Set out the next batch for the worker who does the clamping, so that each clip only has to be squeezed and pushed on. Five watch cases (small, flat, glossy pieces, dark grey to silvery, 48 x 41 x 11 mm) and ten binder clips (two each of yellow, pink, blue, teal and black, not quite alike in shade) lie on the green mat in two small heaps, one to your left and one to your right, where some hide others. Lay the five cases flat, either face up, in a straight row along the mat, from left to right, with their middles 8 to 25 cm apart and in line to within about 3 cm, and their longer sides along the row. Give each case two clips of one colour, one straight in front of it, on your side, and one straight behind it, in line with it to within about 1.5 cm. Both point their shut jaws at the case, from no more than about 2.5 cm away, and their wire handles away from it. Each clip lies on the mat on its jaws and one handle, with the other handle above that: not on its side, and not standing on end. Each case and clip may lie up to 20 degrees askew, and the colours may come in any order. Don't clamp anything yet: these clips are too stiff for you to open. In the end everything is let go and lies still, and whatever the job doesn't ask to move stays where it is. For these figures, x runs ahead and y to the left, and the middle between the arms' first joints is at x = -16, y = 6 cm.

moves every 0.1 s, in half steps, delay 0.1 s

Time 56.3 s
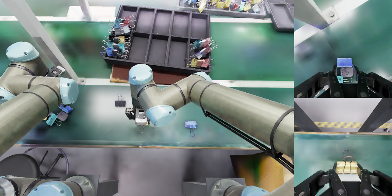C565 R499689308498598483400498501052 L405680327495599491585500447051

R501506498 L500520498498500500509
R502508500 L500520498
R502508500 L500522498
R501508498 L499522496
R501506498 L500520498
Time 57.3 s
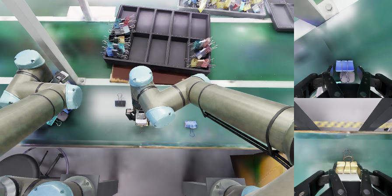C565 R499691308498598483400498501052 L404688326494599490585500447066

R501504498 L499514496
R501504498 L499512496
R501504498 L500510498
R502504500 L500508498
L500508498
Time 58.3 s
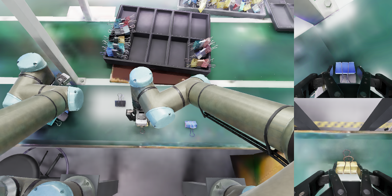C565 R499692308498598483400498501052 L404691326494599490585500447066

L499508496
L500508498
R500502500 L500508498
L500508498
L498508499
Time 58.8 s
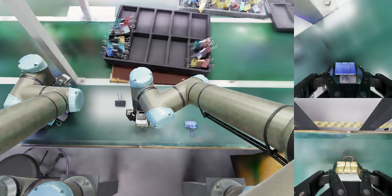C565 R499692308498598483400498501052 L404693326494599490585500447066

L500506498
L500504498
hold
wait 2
R500502500500500500514 L500502498500500500460
R500502500500500500513 L500502498500500500460
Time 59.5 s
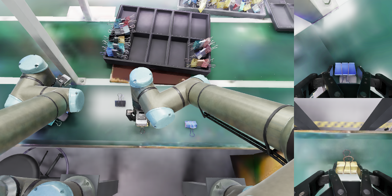C565 R499692308498598483400498501052 L404693326494599490585500447066

R500500500500500500513 L500502500500500500460
R500500500500500500508 L500500500500500500460
L500500500500500500460
L500500500500500500460
hold
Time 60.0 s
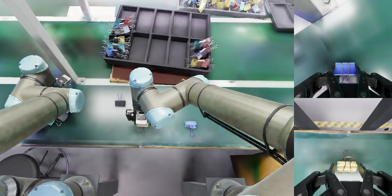C565 R499693308498598482400498501065 L404694326494599490585500447053

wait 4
R500488502 L500488500
R501476504 L500476500
R500466506 L500464502
R500468508 L499466502
R500470508 L499470502
R500472506 L500474502
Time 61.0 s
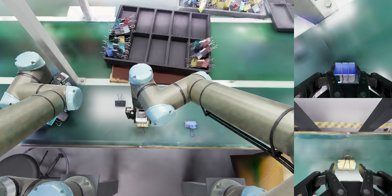C565 R500688308498598482400498501065 L404689325494599490585499447053

R499472504 L500472502
R499472502 L500472502
R500472502 L500472502
R500482502 L500482502
R500490500 L500490502
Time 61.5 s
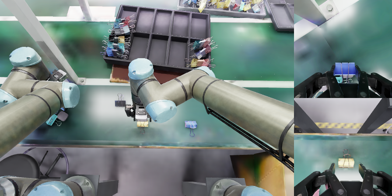C565 R500682309498598482400498501065 L404683325494599490585499447053

R498498500 L500496502
L500496502
L500498502
hold
hold
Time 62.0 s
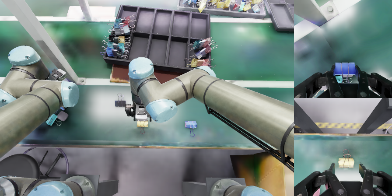C565 R500682309498598482400498501064 L404682326494599490585499447053

R506498509
R530498530502506500500
R564498560504514499500
R604500585506522499500
R641500603506526499500
R678498610507530496500
R710496608509536494500
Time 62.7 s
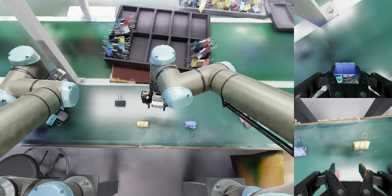C565 R520681325497599486401499515064 L404682326494599490585500447053

R738496595508540492500
R762496575508542492500
R775496547506542490500
R780496517506542490500
R775496487503542489500
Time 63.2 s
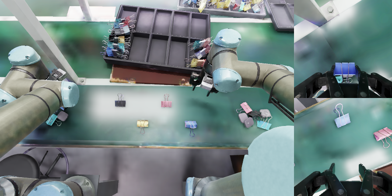C565 R576680343500600493410503544064 L404682326494599490585500447053

R762494461503542489500
R740494438501540489500
R712494423500536492500
R679494416498530492500
R643496421499526494500
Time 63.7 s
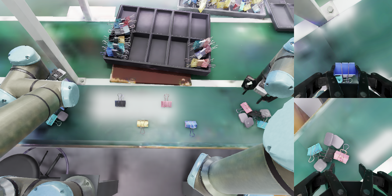C565 R631679333506600493429509570064 L404682326494599490585500447053

R603496435499520494500
R562498458499512496500
R526498481
R507502494
hold
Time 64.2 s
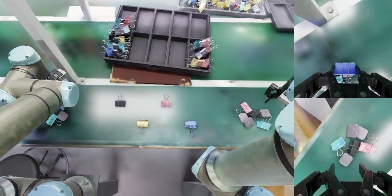C565 R649678322509599492437512577064 L404682326494599490585500447053

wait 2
L503500503500502500490
L516498515500510500490
L534496531500524498490
L554494544499538496490
L576492555499548494490
L596492565498558492490
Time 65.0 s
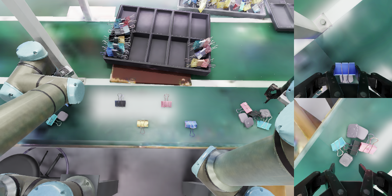C565 R649678322509599492437512577064 L411682332494599491575498434053

L616490570498568492490
L635492571498578492490
L655492569498584492490
L675494564498590490490
L688494552498592490490
